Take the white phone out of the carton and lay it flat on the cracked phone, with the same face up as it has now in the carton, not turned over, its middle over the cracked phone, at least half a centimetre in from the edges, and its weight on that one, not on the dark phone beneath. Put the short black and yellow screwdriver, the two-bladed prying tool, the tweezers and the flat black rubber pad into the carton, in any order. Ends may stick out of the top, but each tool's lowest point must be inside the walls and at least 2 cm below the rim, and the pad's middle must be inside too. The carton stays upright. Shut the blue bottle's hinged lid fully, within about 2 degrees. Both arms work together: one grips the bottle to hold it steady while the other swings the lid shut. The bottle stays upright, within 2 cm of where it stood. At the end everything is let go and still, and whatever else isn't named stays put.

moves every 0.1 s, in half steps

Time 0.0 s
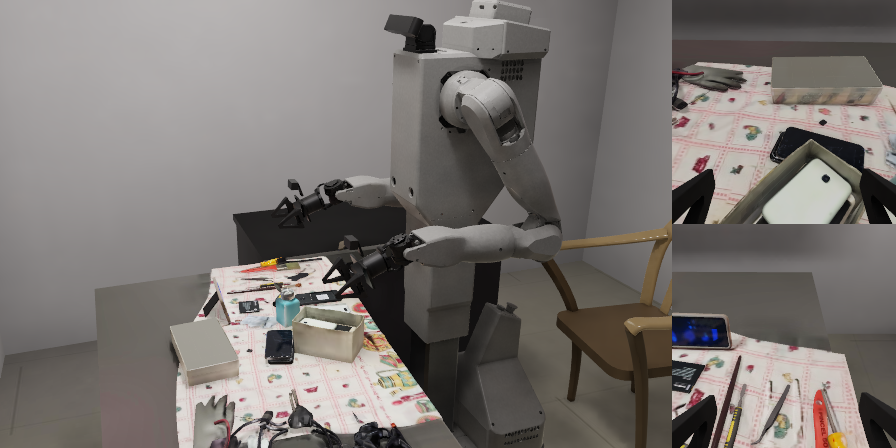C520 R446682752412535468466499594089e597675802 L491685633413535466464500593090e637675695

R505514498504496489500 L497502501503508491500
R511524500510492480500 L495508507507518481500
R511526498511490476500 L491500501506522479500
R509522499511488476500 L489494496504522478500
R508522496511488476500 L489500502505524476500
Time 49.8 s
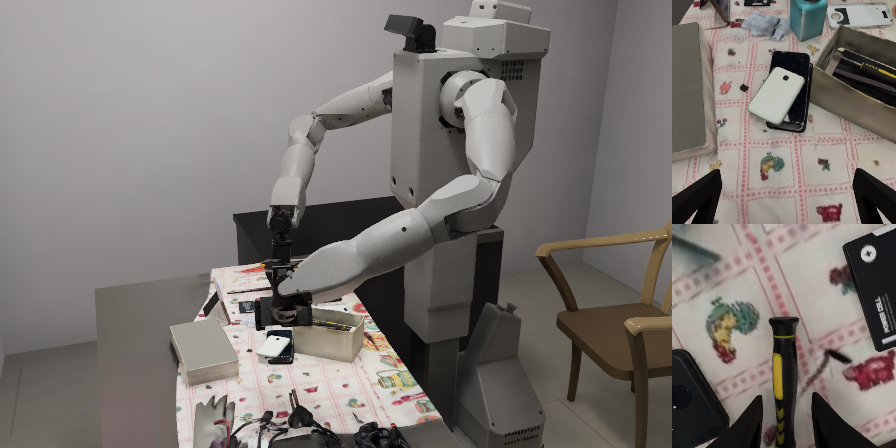C520 R452726709496597475402501520031e471629819 L465687595488566574599500515081e569618588

R503518499
R500514500
R501512498
R503512499
R503506499501500498470
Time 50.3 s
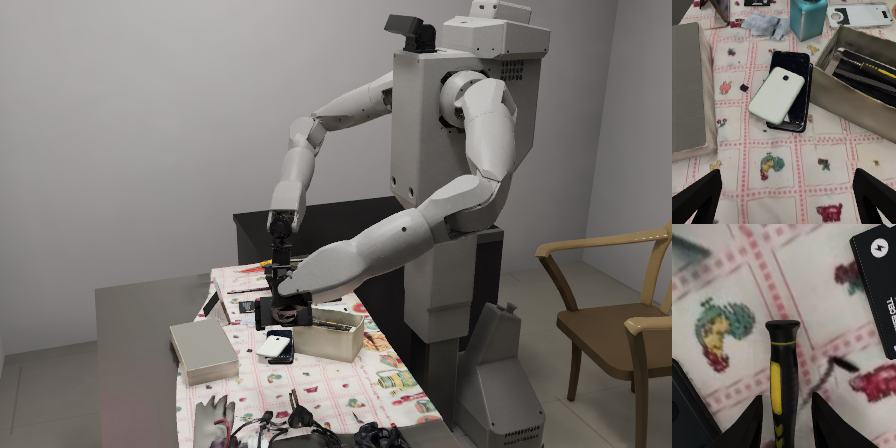C520 R452729708496597475402501520024e471631818 L465687595488566574599500515081e569618588

R502502501501500498470
R499502502500500500484e506508502
R499502502500500500486e506508502
R500504504500500500486
R501502503500500500486
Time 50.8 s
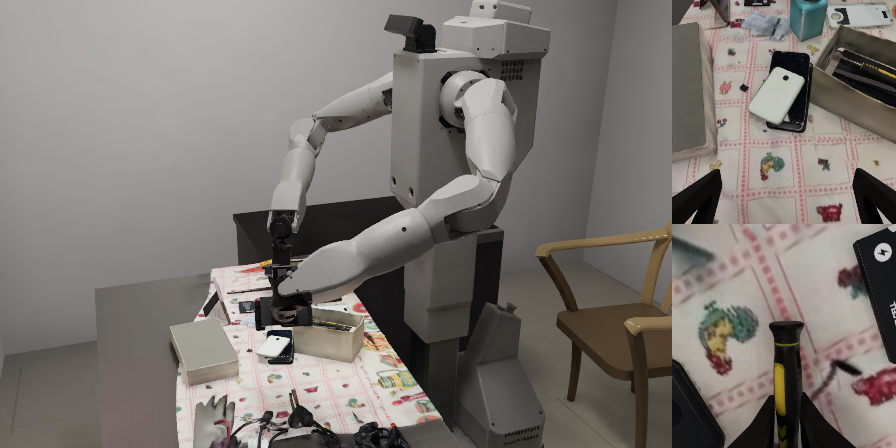C520 R452729708496597475402501519016e472631818 L465687595488566574599500515081e569618588

R499474502
R500448500
R497432501
R487426495
R485450494
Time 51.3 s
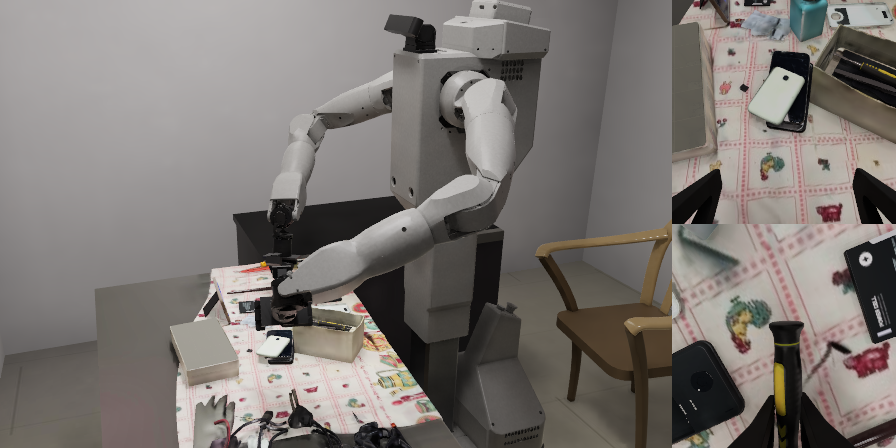C520 R453719708497597475402502519016e471628821 L465687595488566574599500515081e569618588

R493480497
R498494499
hold
hold
hold
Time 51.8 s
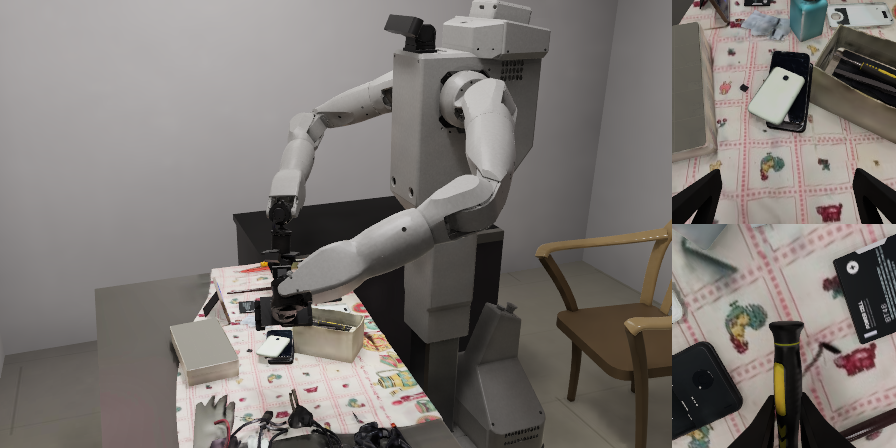C520 R452718708496597475402501519016e470627821 L465687595488566574599500515081e569618588

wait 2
R505480493500490500490
R512462485500480500490
R518440470499472502490
R516426457499466504490
R520432452497464503490
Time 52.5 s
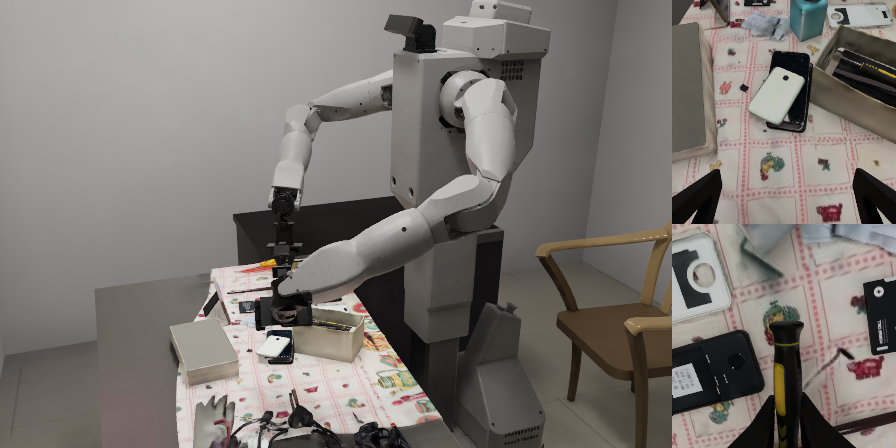C520 R457709705502597476400502499016e466620819 L465687595488566574599500515081e569618588

R527440444497466503490
R536458443497466501490
R543468441498464499490e481488448
R546478440499466502490e486502446
R548488439497470501490
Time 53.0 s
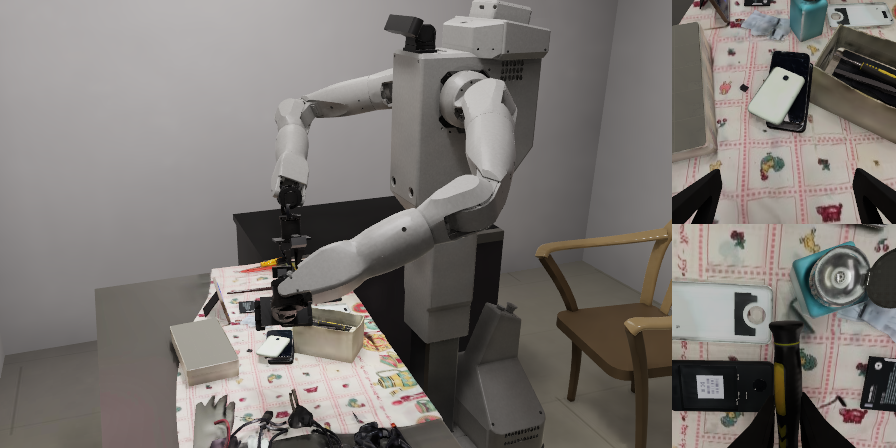C520 R466700692508597476405501470016e460614807 L465687595488566574599500515081e569618588

R552496440501468498490
R547494437501466498490
R531486428497468503490e495512432
R528482425497468503490e503524435
R539498431498470499490
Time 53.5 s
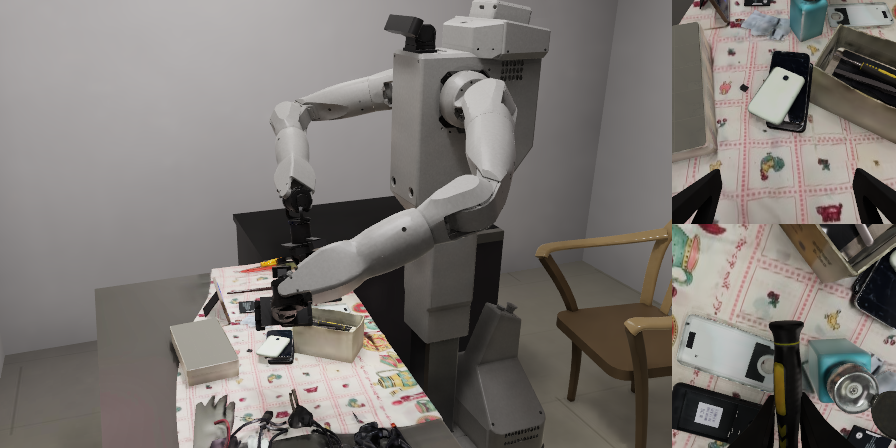C520 R475698676514597479417500444016e457614791 L465687595488566574599500515081e569618588

R547512443503468497490
R540498432501466498490e505514423
R525484422497468501490e511522425
R524490419496472500490
R536506437503468499490
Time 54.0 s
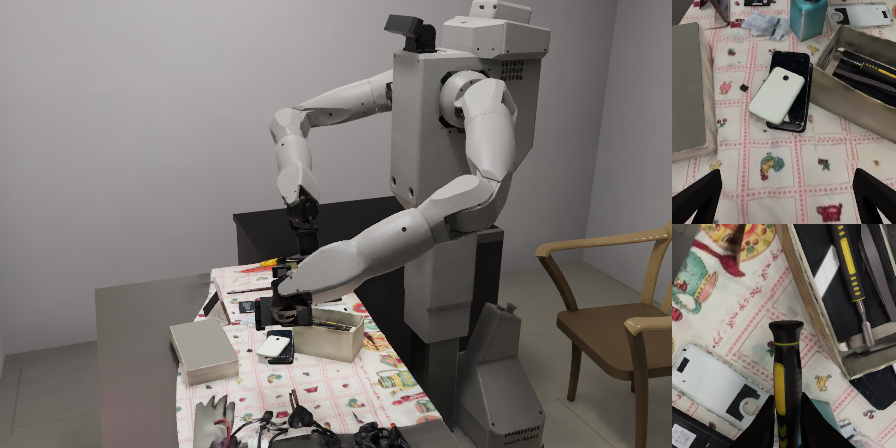C520 R484699661521597484435502424016e459616773 L465687595488566574599500515081e569618588

R536502432502468501490e520522422
R529490423499468502490e528532425
R529492421496470499490
R538508437503468499490
R535512436500470500490e538532427
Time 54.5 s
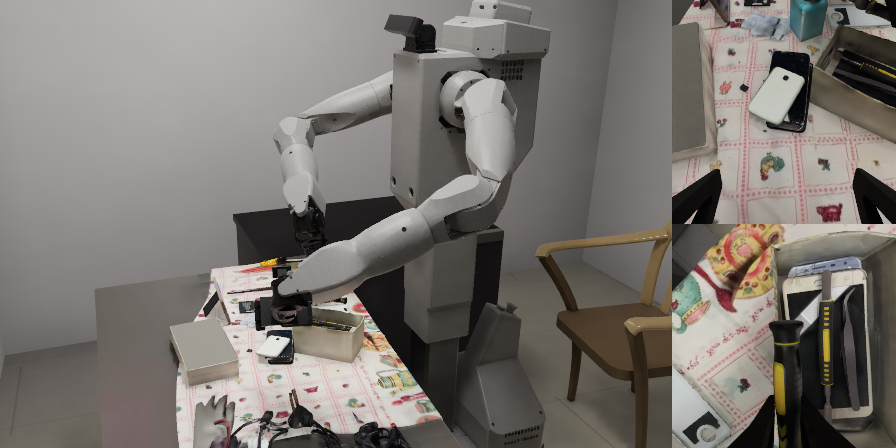C520 R490699645524597491459502409016e464620755 L465687595488566574599500515081e569618588

R528512438500474500490e545546438
R526514459499486497490
R522536491503492497490
R511534498e527546497
R503532497e529550502
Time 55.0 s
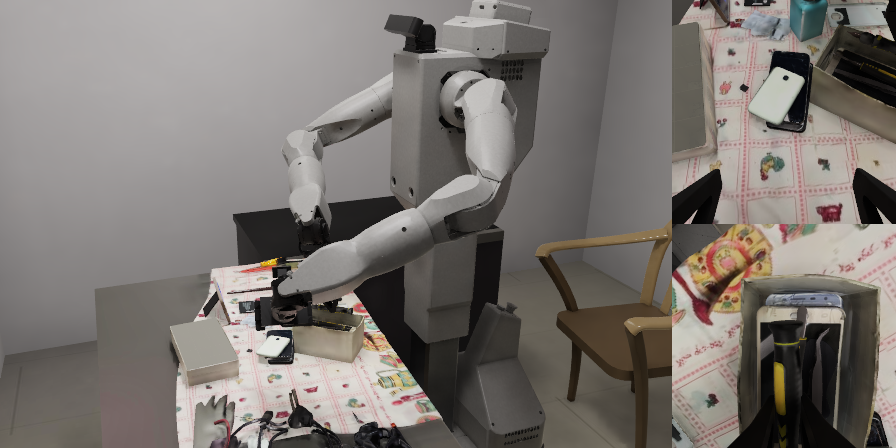C520 R494703637524597492469500405016e471628747 L465687595488566574599500515081e569618588

R511532500
R511526506
R502514501
R501510496e519530501
R501512496e523536500
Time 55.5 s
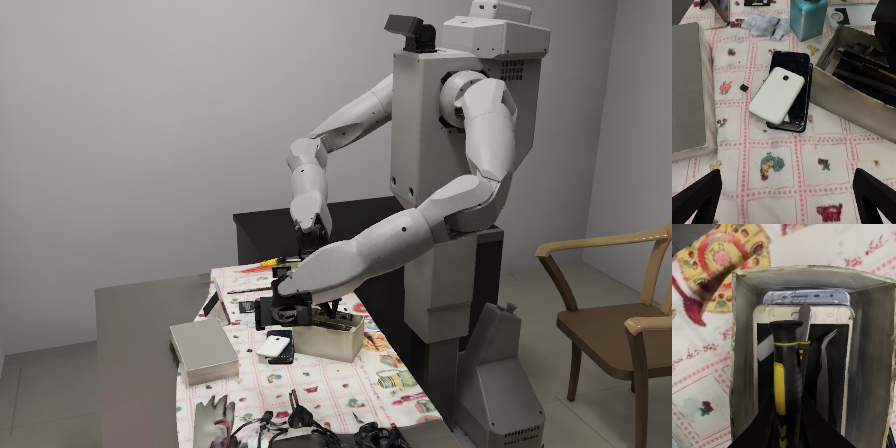C520 R493707637524597492468500405016e475634748 L465687595488566574599500515081e569618588

R513522500
R514528507
R506512500
R503502499500498500514
R501500498499498502509e509510499
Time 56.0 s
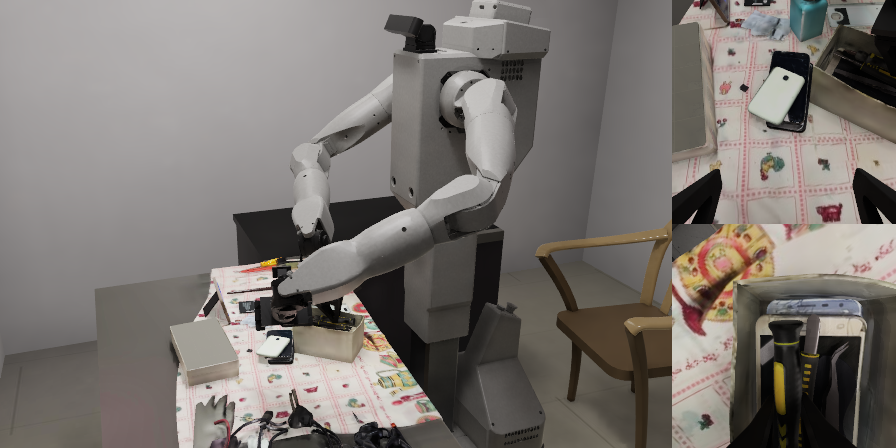C520 R495710638525597493469501405020e477638748 L465687595488566574599500515081e569618588

R501500498499498502507e509510499
R504504500
R504502501
hold
hold
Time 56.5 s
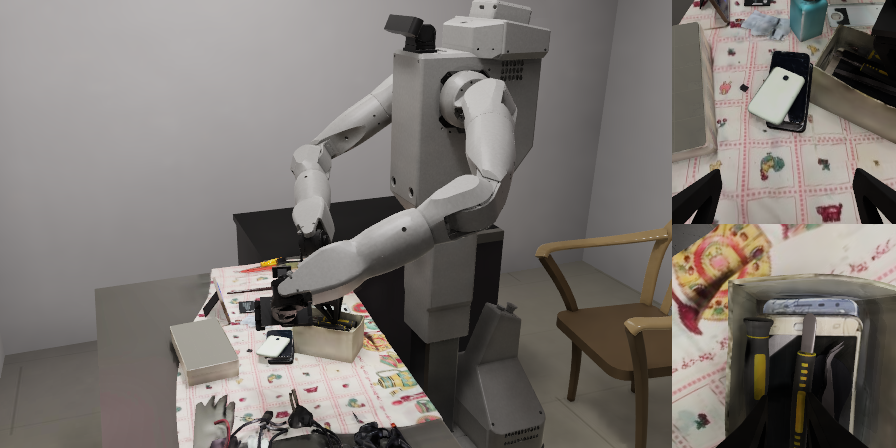C520 R495710637525597492469501405024e478639748 L465687595488566574599500515081e569618588

hold
hold
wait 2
R496474499
R494448500
R490438515498504495500
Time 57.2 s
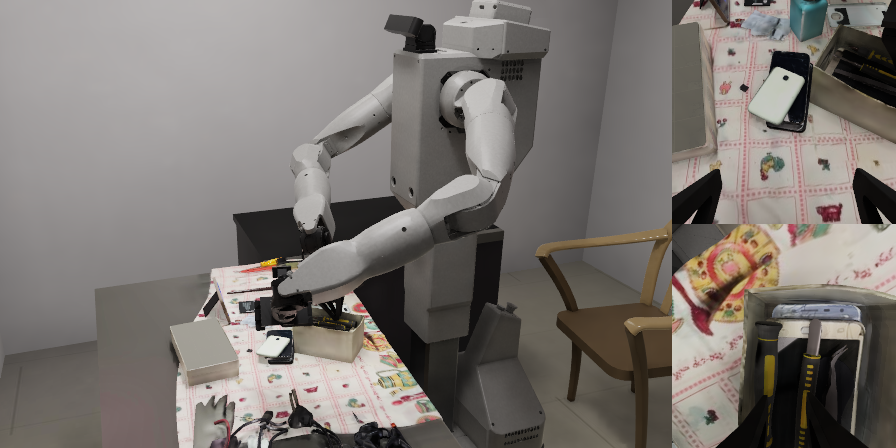C520 R496706638526596493470502405024e477638750 L465687595488566574599500515081e569618588

R481432527495508492500
R475466557494512487506
R477496573493514485506e491530599
R483510581492516482508e501542607
R494516583492516480506
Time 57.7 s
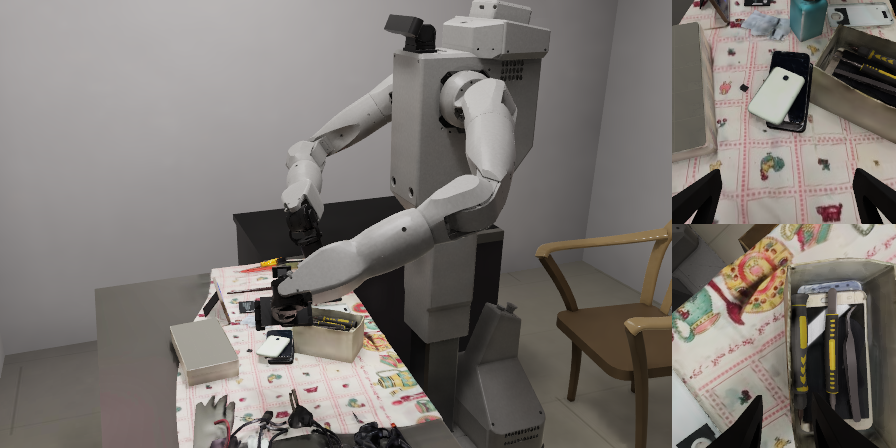C520 R492698650537591483460499408032e473641767 L465687595488566574599500515081e569618588

R496510580492516480508 L493504523e501492496
R490502573492516480505 L487508546e501494498
R488500572490516481507 L483506564
R485504575490516481506 L477504566
R482510577491514479508 L482510572
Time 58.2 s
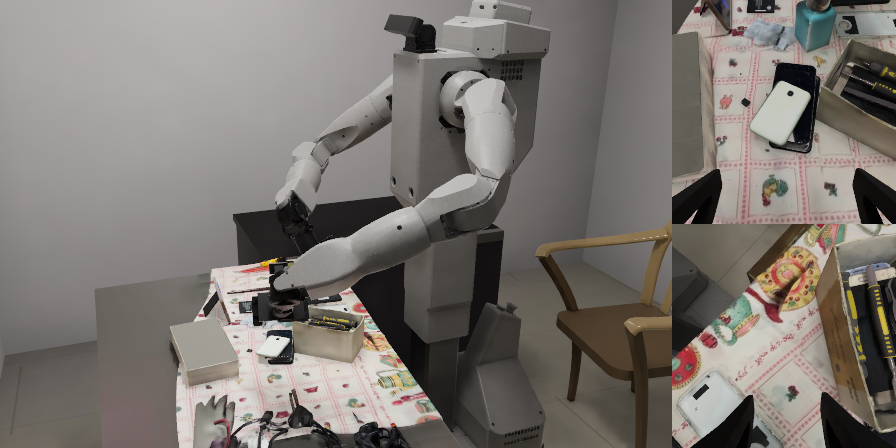C520 R490697667549582470449499414043e476646791 L462689605487567573599501517081e569618588

R478514575491516479506 L481512574
R470516568488518481509 L483514573
R465516566488516481506 L486518572
R459520559488516481508 L486516572
R454522553486518480506e537518556 L485516574e492526516
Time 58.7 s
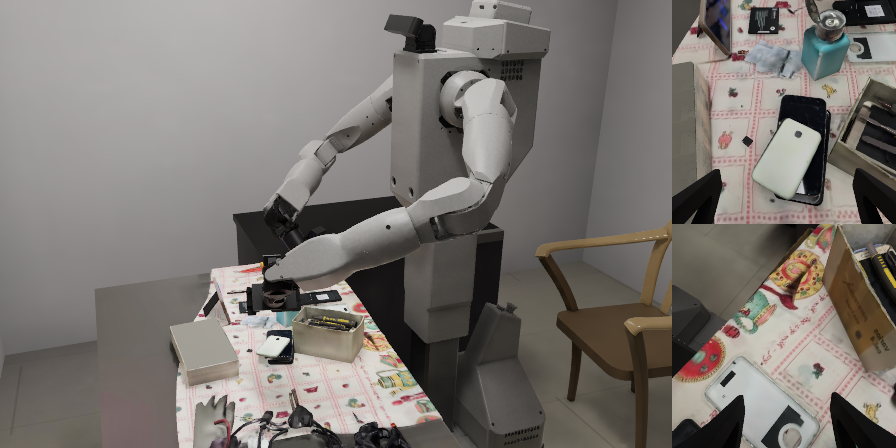C520 R482699681558567454438499421055e483649809 L456691622487567573599501517081e566621590

R446528546487518482509e535520543 L485514574500502500493e492528516
R448534542487516482506 L488520577503500499493
R448536536487514482509 L491518576501502498489
R442532530489516485506 L487516574500502500493
R439528526489516485508 L487514574500502500487
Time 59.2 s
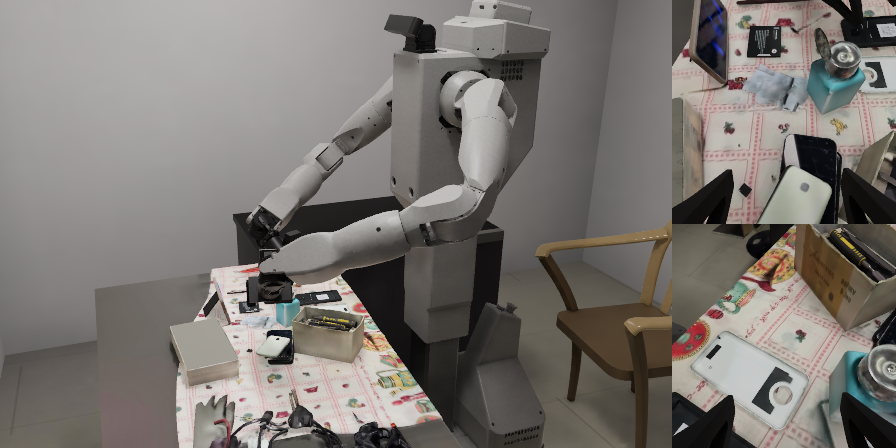C520 R468706690559552438428500431068e488653815 L452694638487567573599501517064e562625594

R438526522487516484506 L487514576503502499491
R440532512485516484510 L489514575503502499487
R447534499485516484508 L490516573500502500491
R473522492489508489500 L497510548
R485516477492506493500 L497508542501500498491e494522515
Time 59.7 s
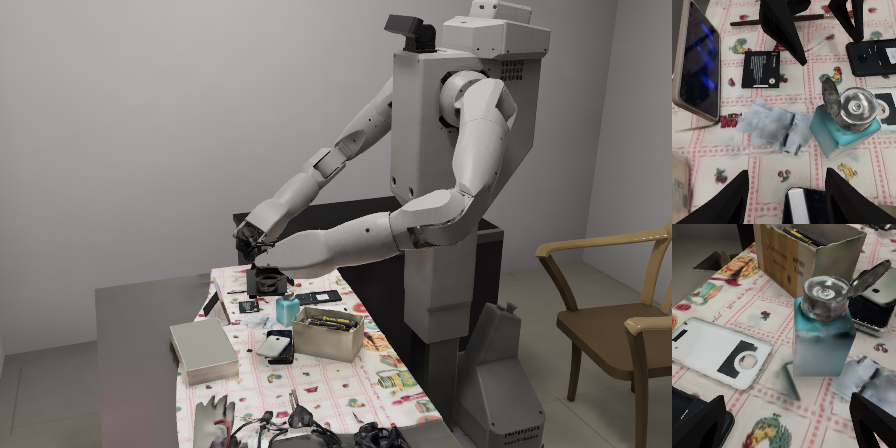C520 R455713692557538427420502439078e491657810 L449697654488566574599501516045e558629598

R482512468490508492500 L494508538501500498491e494522517
R481512465490508492500 L497512542
R486510474493506495500 L498510533
R497506480 L498506529500500500493
R503502482 L499506525500500500493
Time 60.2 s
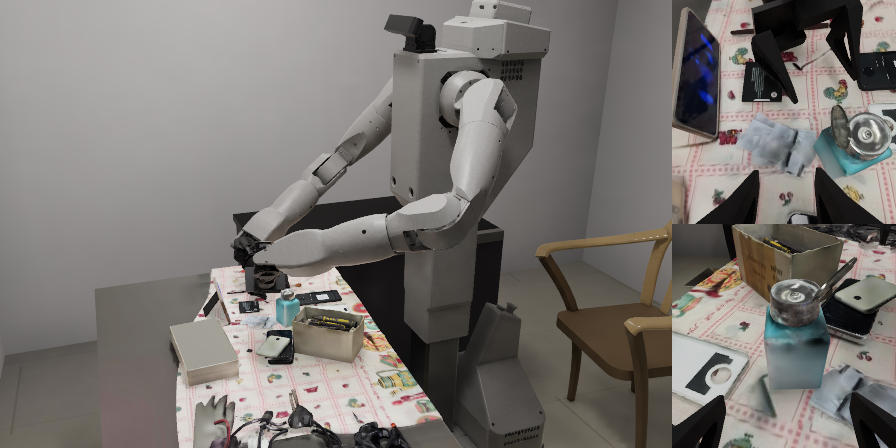C520 R453715686555531423418502443078e492659803 L447698660487566574599501517032e556632600

R504502484 L500508522
R504502484498502499500 L501508520
R504504484e509510486 L500506522
R506504485 L501506520
R507504488 L502506518
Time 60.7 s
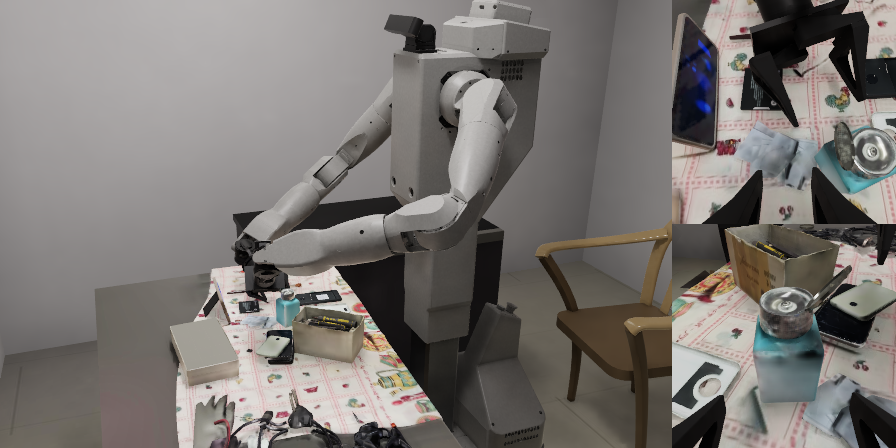C520 R454716682554530422418501443078e493661801 L446698663487566574599501517030e555633601

R505502493 L502504511
L504504508
L502504505
L502504505
L504502506
L503504503
L503502503
